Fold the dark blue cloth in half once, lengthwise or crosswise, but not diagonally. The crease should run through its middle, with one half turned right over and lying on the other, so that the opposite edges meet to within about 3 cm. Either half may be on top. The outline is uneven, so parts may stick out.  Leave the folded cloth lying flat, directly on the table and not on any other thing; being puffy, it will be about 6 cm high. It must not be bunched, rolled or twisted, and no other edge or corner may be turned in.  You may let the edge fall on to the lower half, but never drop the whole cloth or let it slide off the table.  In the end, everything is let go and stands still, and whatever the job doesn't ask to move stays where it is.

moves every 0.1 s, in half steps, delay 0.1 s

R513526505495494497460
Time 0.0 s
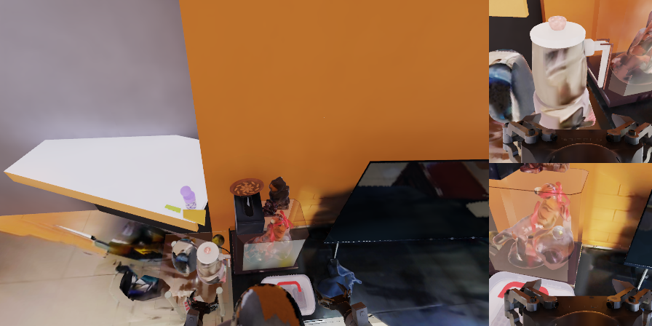C547 R594787331481558579597498525104e592739183 L461824335514557581598500483104e442751188

R525554511489490494460
R532566514488490492460
R532566514488488492460e578490539
R532568514486488493468e583484544
R533566511486488491480
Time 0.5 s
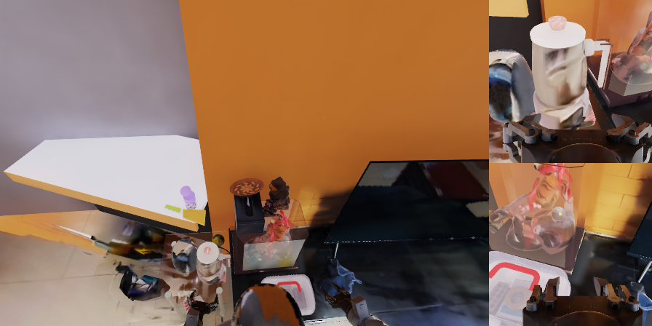C547 R600799334477566572594495534045e605740190 L461824335514557581598500483104e442751188

R531566512486488493493
R533568513486488493500
R533566513488490492500
R533566513488488490500e559486555
R533568513486488491500e562482563
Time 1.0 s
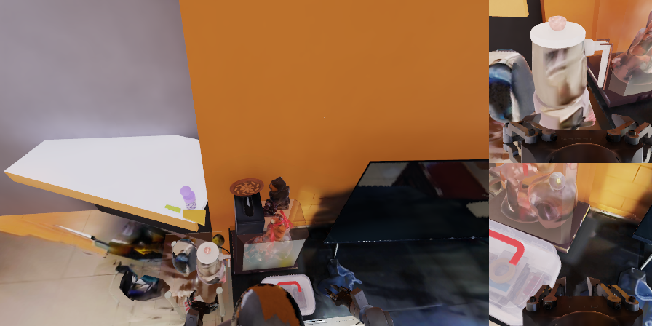C547 R607816337475575561589493545032e621738203 L461824335514557581598500483104e442751188

R535564513488488492500
R533566511488488492500
R535568511486490491500
R532560514488490492500
R522538510493494495500
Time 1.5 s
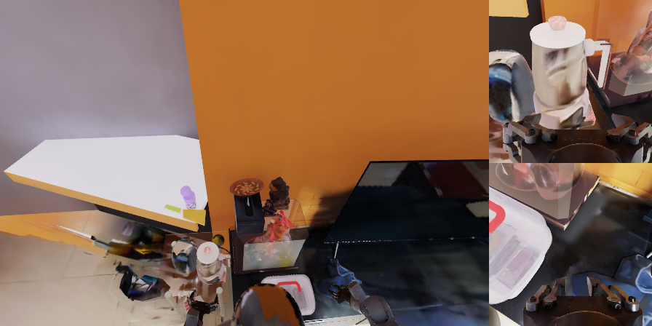C547 R615832340475583549583492555032e632736218 L461824335514557581598500483104e442751188

R520530506493496495500e520492537
R515530505493494497500e520492537
R516530509495494497500
R513526505495496497500
R511520504495496497500
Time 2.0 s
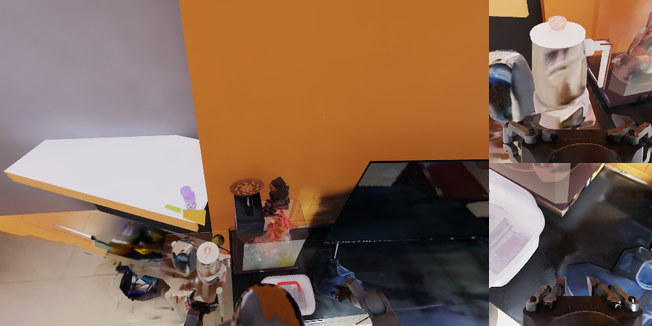C547 R619840341476587543580493559032e637736226 L461824335514557581598500483104e442751188

R511514504
R509514504498498498500
R507512503498498498500
R507510505498496498500
R507512503
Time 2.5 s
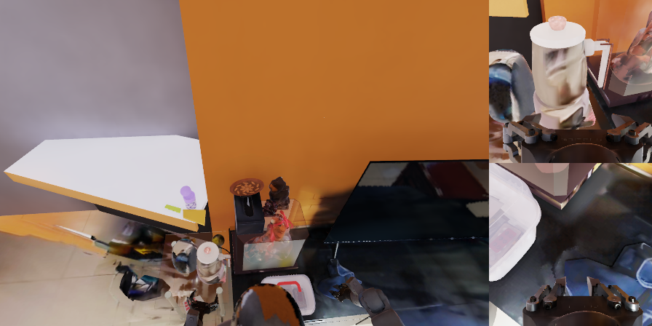C547 R621843342476588540579493561032e637737230 L461824335514557581598500483104e442751188

R507510503
R502506502e506494509
Re506492507
hold
hold
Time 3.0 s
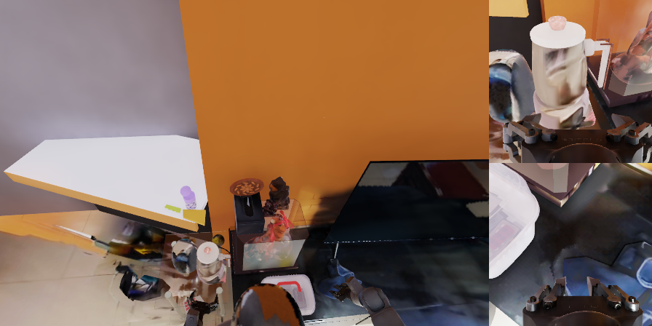C547 R621845343476589540578493562032e638737232 L461824335514557581598500483104e442751188

hold
R490526502499502494500
R478552505500504490500
R469550500499504494500
R476542501499504496500
R487536507501504494500
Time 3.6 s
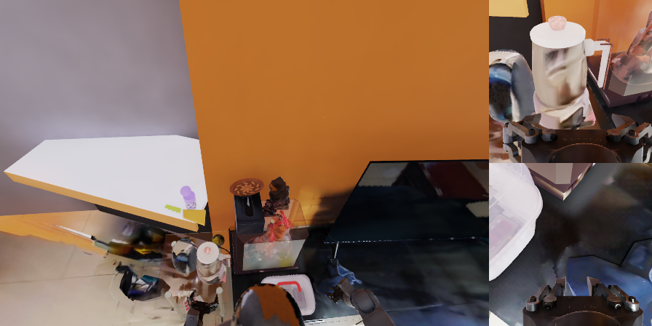C547 R618853343481590540579489560032e635743233 L461824335514557581598500483104e442751188

R484538501499504496500
R488530501499504496500
R492518502
R494514501
R497514505
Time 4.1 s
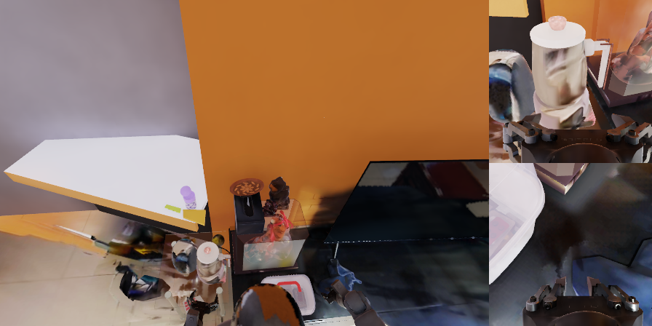C547 R615860344485590541580487558032e632748234 L461824335514557581598500483104e442751188

R496516503
R497514505e500502510
R497512505e502502510
R499512504
R498512502500500498500
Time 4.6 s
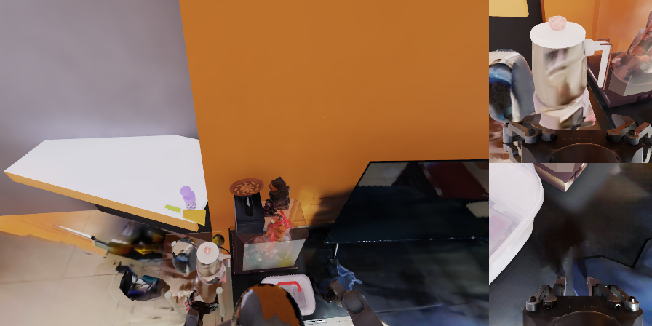C547 R614863345486590541580487558031e631750236 L461824335514557581598500483104e442751188

R498508500
R497506496
R499506494
R499506494
R499506494
R499506494
R499506494
R499506494
R499506494
R499506494
R499506494
R498506492
R498506492
R499506494498500500470
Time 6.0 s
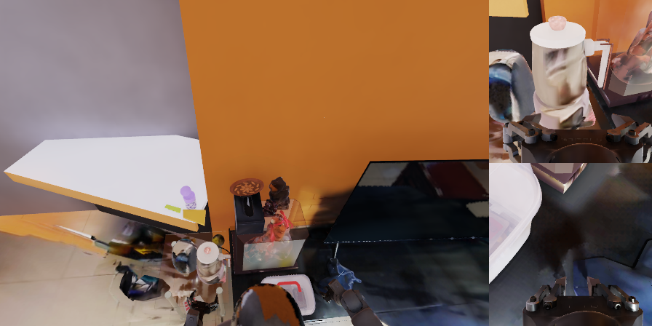C547 R614863346486590541580486558031e631751237 L461824335514557581598500483104e442751188

R499506494498500500470
R496506491498500500480
R497504495500500500493
R497504495500500500493
R497502495498500500493
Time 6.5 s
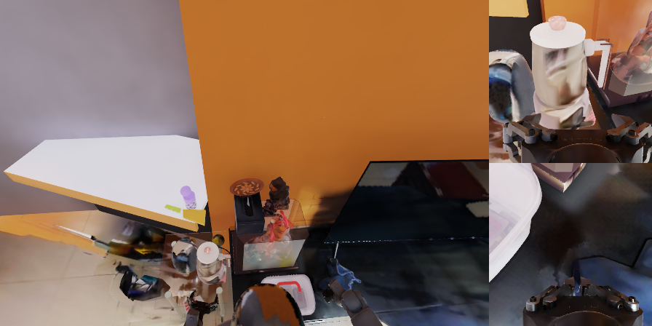C547 R614864346487590541580485558009e631751237 L461824335514557581598500483104e442751188

R499502494
R497502495
R497502495
R499502494
R499502494
R497502495
R497502495
R499502494
R499502494
R499502494
R497502495
R497502495
R499502496
R499502496
R502472498498500502493
R506442501497500505493
R520418518497500507493
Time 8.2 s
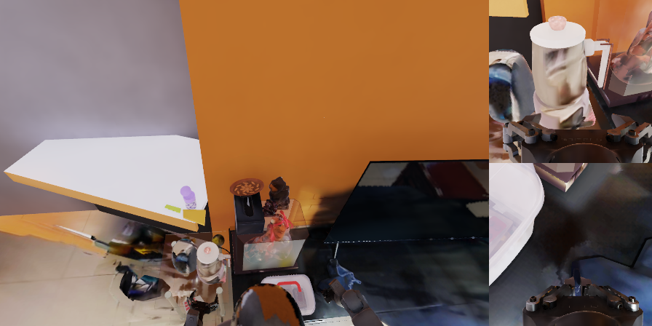C547 R614861345485591539580488558009e632749237 L461824335514557581598500483104e442751188

R529410529496500509493
R545412538492500510493
R555414550492500512493
R565434556494502511493
R566458551494502509493e517478562
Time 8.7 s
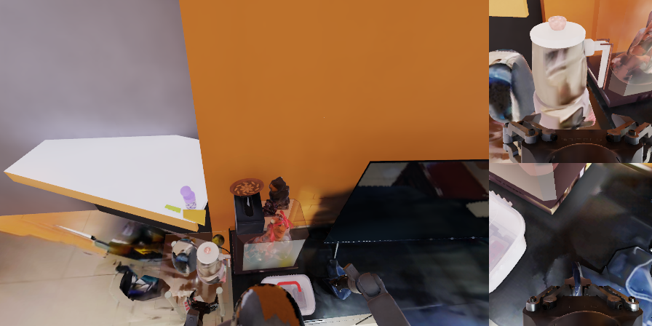C547 R623841352476591533581500559009e639739244 L461824335514557581598500483104e442751188

R560470544492500510493e511486563
R565482548492502510493
R568494551494502509493
R561502546494502509493
R556504541495504507493
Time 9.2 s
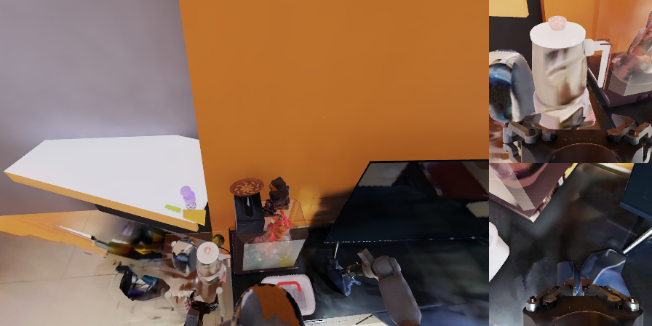C547 R636836362466591525580513559009e640739260 L461824335514557581598500483104e442751188

R548508535
R538510527498502502493
R529508522
R520504516
R515506513
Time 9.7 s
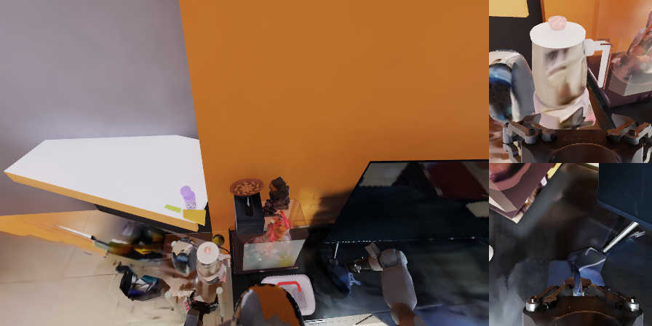C547 R646838369464590524580517558009e636742274 L461824335514557581598500483104e442751188

R513506512
R511506512
R510504510
R508506509
R508506509500500502493
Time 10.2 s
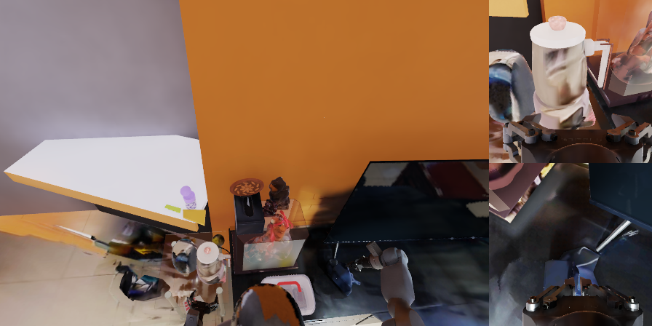C547 R649840371464590524580517558009e635742279 L461824335514557581598500483104e442751188

R508506509
R508502507
R503500504
hold
hold
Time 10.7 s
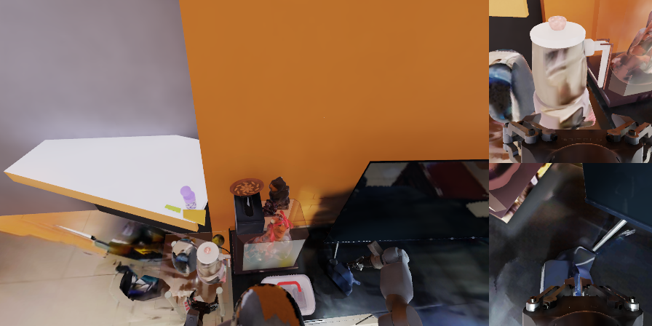C547 R650841372463590524580517558009e633742282 L461824335514557581598500483104e442751188

hold
hold
R500500502500500500521
R500500502500500500521
R500500500500500500517
R500500500500500500505
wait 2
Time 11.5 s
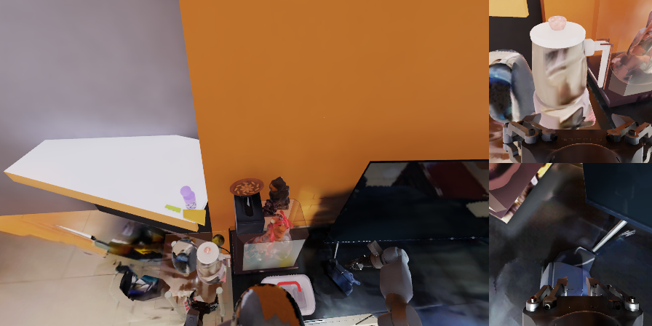C547 R650841373463590524580517558028e633742282 L461824335514557581598500483104e442751188

hold
R516480478
R530462459
R540446447501502496500
R530444451503500495500
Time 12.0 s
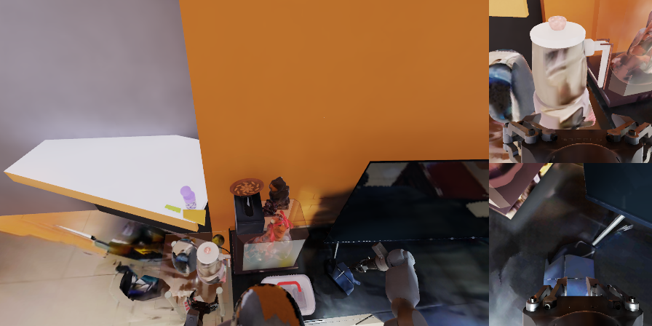C547 R654836367464590524580517557028e637739276 L461824335514557581598500483104e442751188

R520438451507498492500
R518432449508498490500
R507458466503496493500
R496488489
R492502500
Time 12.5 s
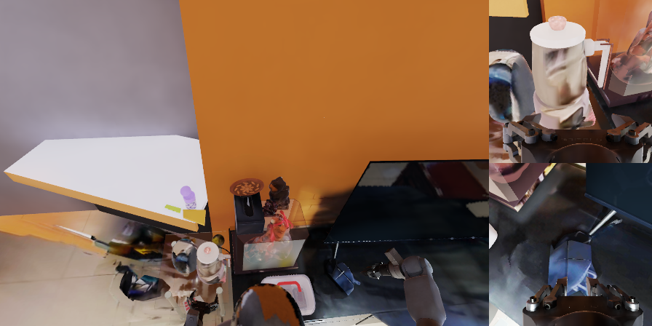C547 R659823357468591528581510558028e645728259 L461824335514557581598500483104e442751188

hold
hold
hold
hold
hold
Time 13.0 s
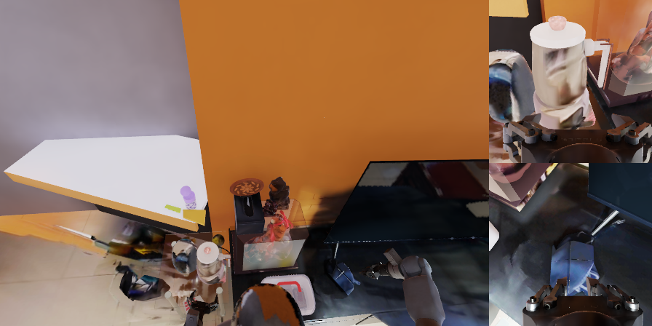C547 R659824357468591527580511559028e645729259 L461824335514557581598500483104e442751188

hold
hold
hold
hold
hold
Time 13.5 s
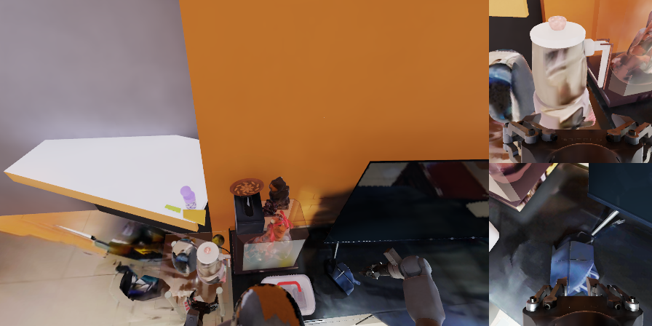C547 R659824357468591527580511559028e645729259 L461824335514557581598500483104e442751188

hold
hold
hold
hold
hold
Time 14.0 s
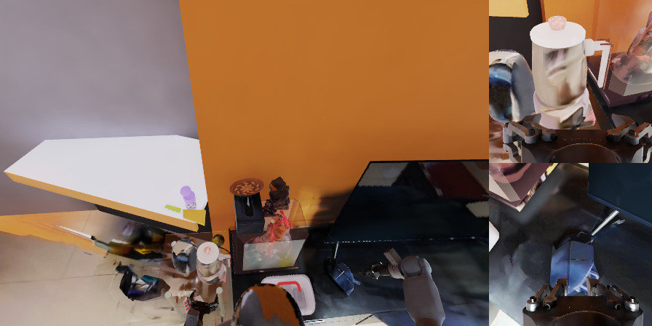C547 R659824357468591527580511559028e645729259 L461824335514557581598500483104e442751188

done
